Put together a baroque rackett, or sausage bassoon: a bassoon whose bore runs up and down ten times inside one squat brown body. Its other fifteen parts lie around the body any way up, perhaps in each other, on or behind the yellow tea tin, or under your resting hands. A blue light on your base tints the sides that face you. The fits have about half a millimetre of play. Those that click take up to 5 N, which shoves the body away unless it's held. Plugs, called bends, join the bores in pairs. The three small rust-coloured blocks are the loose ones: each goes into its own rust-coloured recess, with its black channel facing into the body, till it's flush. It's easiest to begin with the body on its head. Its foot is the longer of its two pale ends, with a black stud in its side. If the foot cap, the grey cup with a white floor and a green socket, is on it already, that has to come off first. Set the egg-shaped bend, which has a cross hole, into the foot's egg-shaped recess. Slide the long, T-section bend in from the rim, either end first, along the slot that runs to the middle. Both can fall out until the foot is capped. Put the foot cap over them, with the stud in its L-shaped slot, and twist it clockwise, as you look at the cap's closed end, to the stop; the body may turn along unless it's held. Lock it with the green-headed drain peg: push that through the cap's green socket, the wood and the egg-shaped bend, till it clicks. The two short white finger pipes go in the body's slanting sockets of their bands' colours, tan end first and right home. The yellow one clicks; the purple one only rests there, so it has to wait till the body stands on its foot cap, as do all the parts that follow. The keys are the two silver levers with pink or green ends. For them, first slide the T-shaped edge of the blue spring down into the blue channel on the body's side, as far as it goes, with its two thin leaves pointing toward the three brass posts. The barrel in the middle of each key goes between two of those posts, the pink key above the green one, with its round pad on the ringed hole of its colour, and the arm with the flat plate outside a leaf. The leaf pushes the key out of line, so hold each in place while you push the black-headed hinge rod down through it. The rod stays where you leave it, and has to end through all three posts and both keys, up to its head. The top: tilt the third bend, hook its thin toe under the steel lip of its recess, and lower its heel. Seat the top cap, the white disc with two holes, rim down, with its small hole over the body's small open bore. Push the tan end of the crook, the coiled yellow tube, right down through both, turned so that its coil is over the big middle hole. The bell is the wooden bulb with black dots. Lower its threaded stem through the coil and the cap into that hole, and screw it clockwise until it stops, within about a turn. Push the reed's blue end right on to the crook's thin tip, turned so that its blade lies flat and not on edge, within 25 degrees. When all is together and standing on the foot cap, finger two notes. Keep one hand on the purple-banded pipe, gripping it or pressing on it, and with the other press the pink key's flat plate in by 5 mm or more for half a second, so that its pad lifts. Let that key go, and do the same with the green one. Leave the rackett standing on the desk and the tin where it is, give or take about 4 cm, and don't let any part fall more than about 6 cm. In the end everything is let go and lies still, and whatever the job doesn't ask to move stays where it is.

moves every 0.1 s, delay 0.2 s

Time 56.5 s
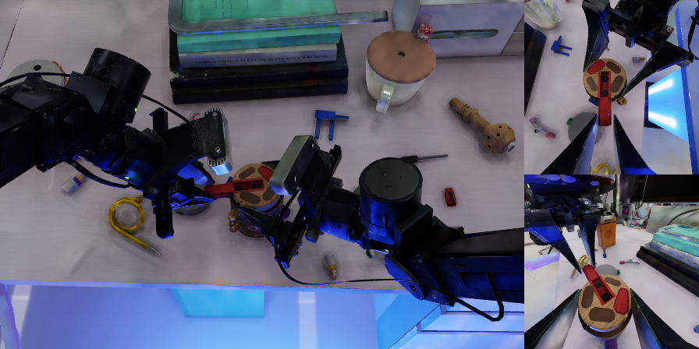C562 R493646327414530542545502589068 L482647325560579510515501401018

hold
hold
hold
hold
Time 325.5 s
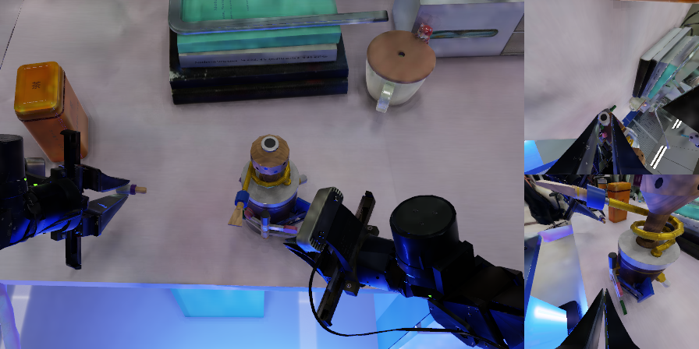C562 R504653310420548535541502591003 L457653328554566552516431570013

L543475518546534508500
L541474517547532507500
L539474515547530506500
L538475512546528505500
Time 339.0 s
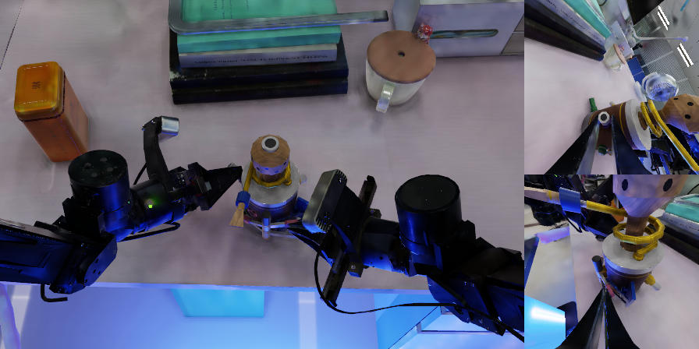C562 R505653315419548533539503592003 L491653333580528553550420467013

hold
hold
hold
hold
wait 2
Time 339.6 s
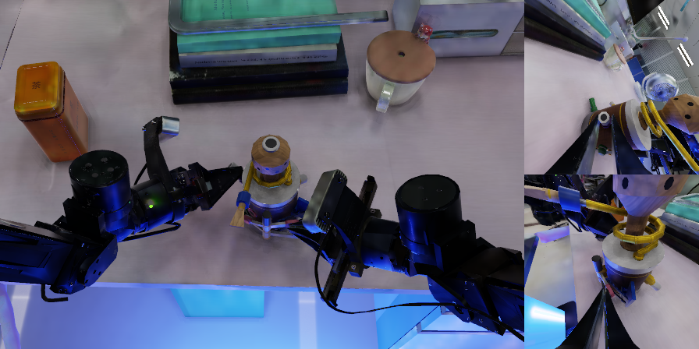C562 R506654315419548533539503592003 L491653333580528553550420467013

R499499495
R498499490
R498500487
R500502487 L499501500
R505506492500507500500
R509509497500514500500 L500501499
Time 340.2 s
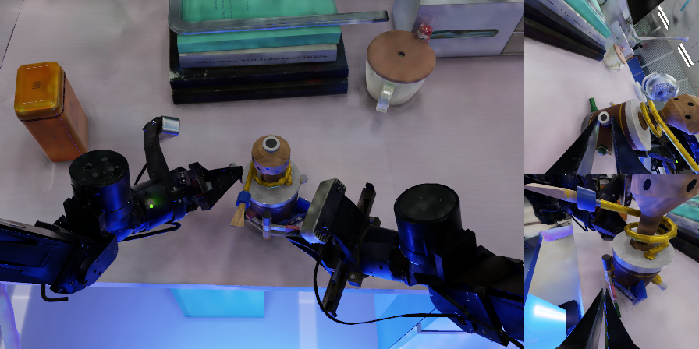C562 R505654311419548533538502592003 L491653333580528553550420467013

R512510501500518501500
R513508503501519502500
R509504504501514502500
R505501506501508502500
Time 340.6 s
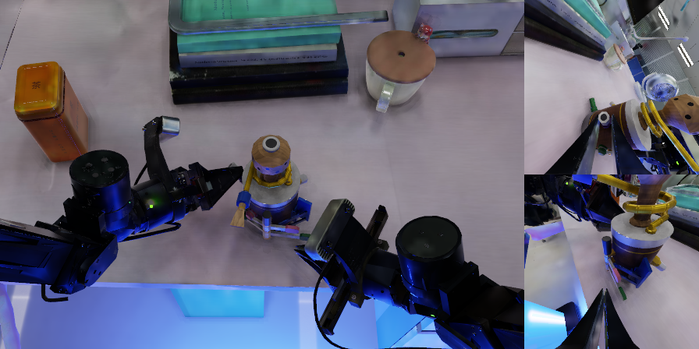C562 R508658310425549544552502585003 L491653333580528553550420467013

R503500507500503501500
R502500507
R501500507
R501501506
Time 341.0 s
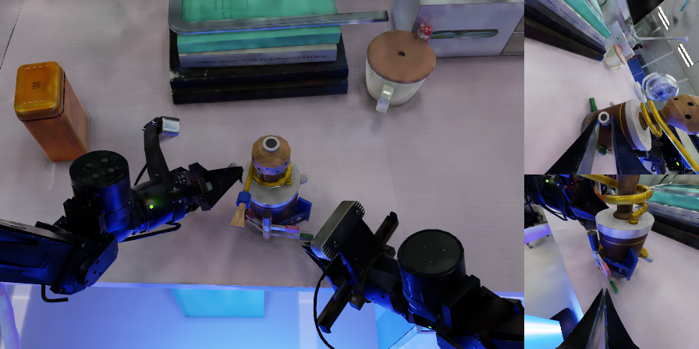C562 R511659312429548552560502580003 L491653333580528553550420467013

R501501505
R501500506 L501501500
R501501506
R500501504
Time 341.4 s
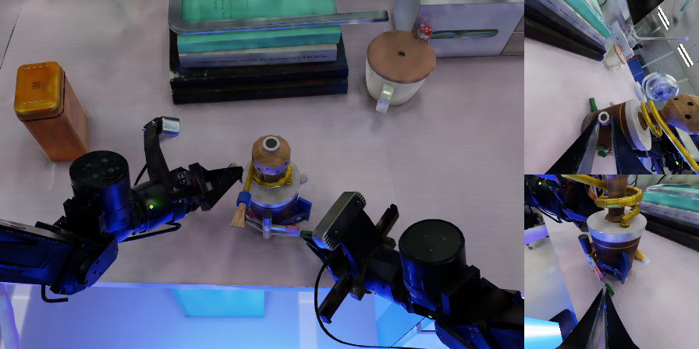C562 R511659314429548551560503580003 L491653333580528553550420467013

hold
hold
hold
hold
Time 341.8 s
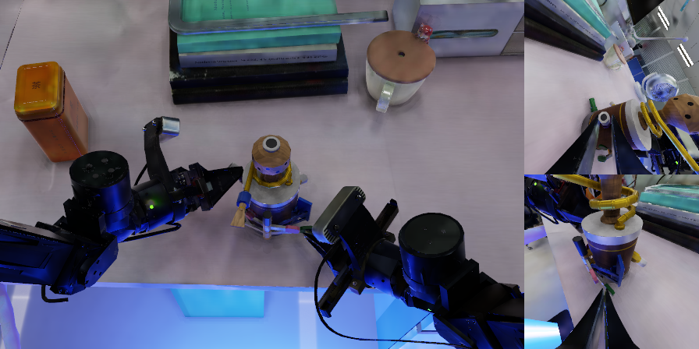C562 R511659316429548551560503580003 L491653333580528553550420467013

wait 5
R500500495
R499500490
R499499488
R500499489
R503497487
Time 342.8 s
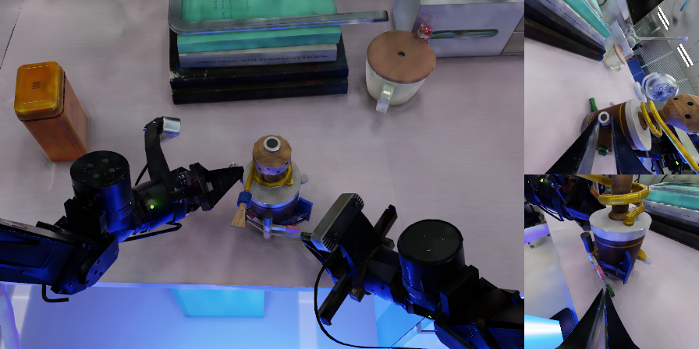C562 R510659313428549550558502581003 L491653333580528553550420467013

R506495484
R512491483500502501507
R517490482499502500507
R521487484498502499518 L500500500500500500514
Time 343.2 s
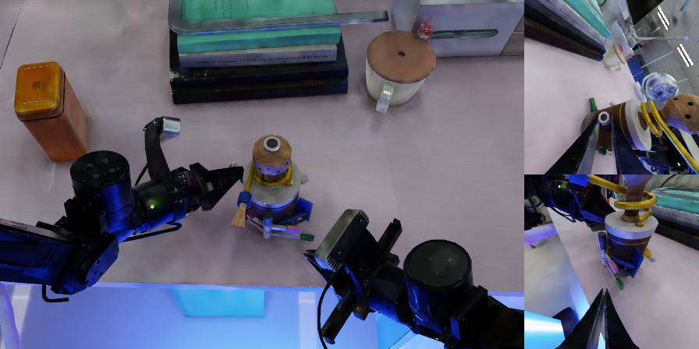C562 R512657307428547551558502581004 L491653333580528553550420467013

R522487484497501498515 L500500500500500500511
R524488484497501498522 L499497501501499499506
R523490482497500498515 L499493503503499499500
R523490482497499497522 L494492500503499499500
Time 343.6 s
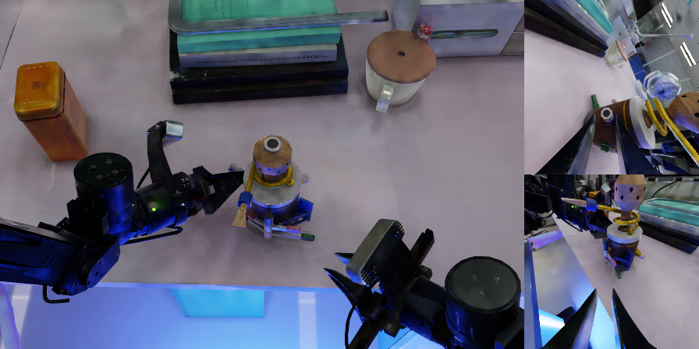C562 R519649302428545553560501580025 L491655332580530552551420469024

R522489483497499497515 L490491497503499499500
R514494488497499498508 L487489495503500499500
R505501494497499498500 L485485496504499499500
R501503498 L483481494505499499509
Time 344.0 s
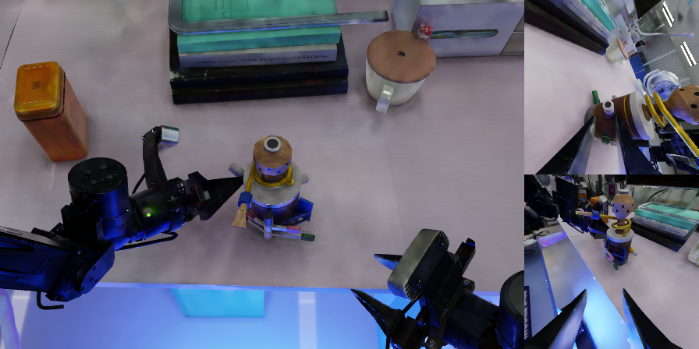C562 R527643297429546553560501580049 L489655330580531551551419470023

L481479492505499499509
L480477490504499499514
L479476488504499499510
L478476487503499499514
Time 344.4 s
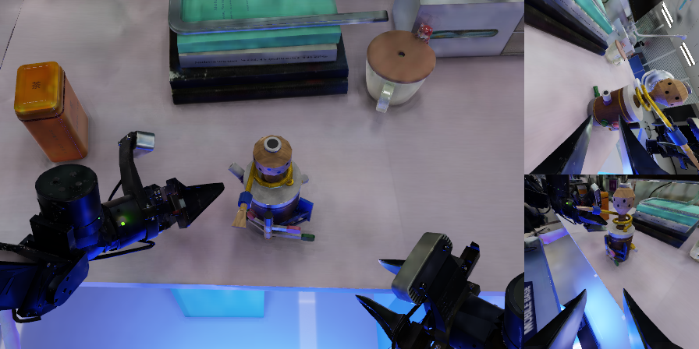C562 R527644296429548552560502580050 L483651325580531552551419470033

L478477487503500499510
L486484494503500500506
L494491499
L498494503503499500500
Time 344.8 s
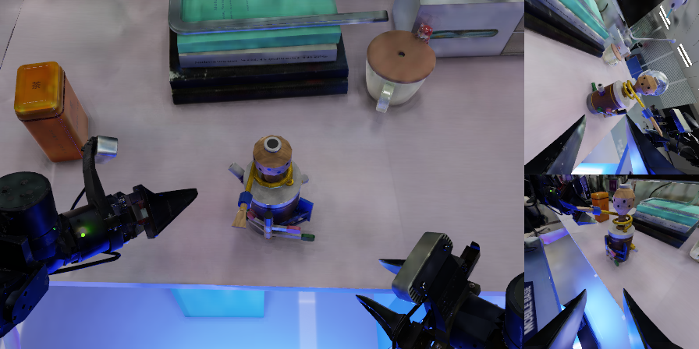C562 R527643296429548552560502580050 L475644320580530552550419469049

L499492504504499499500
L499491505505499499500
L498491505505499499500
L499492504504499499500
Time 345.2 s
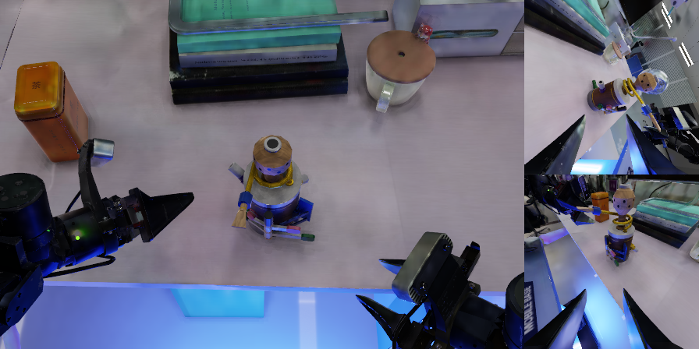C562 R527643296429548552560502580050 L475644319580531551550419470050

L499495503
L500497502
L500498501
hold
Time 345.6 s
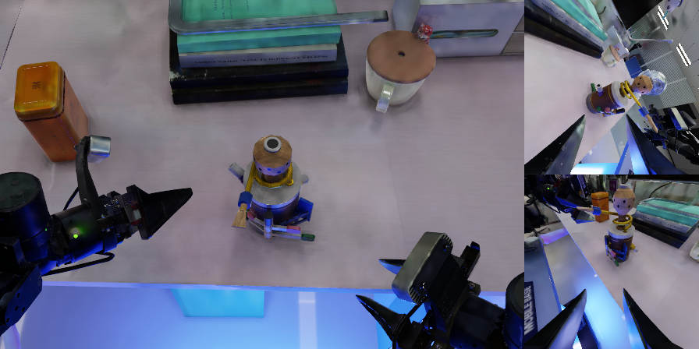C562 R527643296429548552560502580050 L475643320580529553550420468050

hold
hold
hold
hold
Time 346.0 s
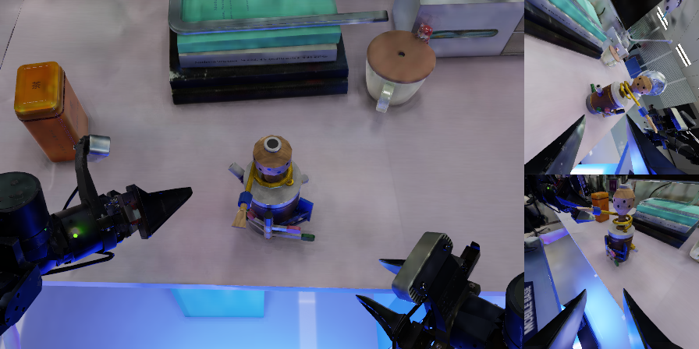C562 R527643296429548552560502580050 L475642320580528553550420467050

hold
hold
hold
hold
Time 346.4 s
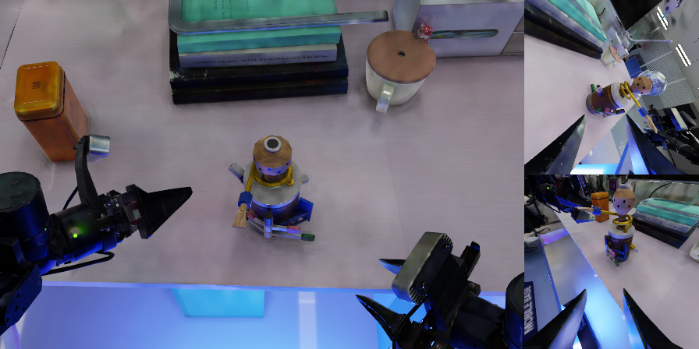C562 R527643296429548552560502580050 L475642320580528553550420467050

hold
hold
hold
hold
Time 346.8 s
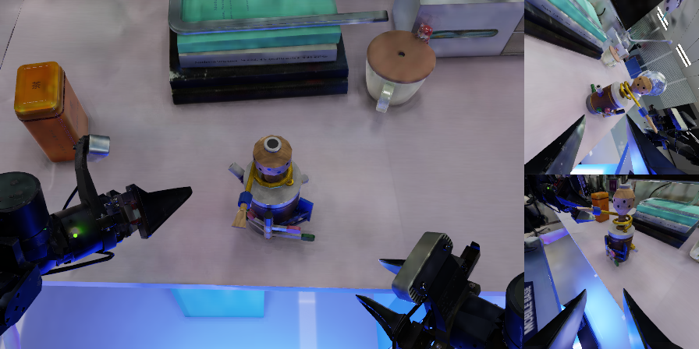C562 R527643296429548552560502580050 L475642320580528553550420468050

done
